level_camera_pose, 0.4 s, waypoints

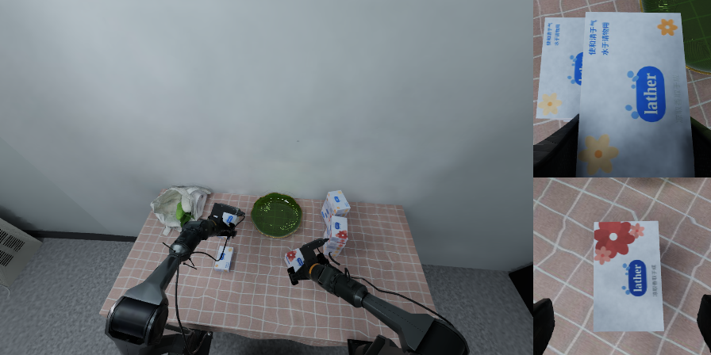R 141 850 287, -20 88 44, 92 1 40, 99. L -157 787 419, 21 84 51, 93 -2 -36, 60. Camera 962, 0 76 65, 100 -1 0
R535713322480588544592501540099 L461697355521584551593498464060

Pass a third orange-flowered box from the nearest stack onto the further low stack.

R536715321482588543591499541100 L460695357521582553594499465019
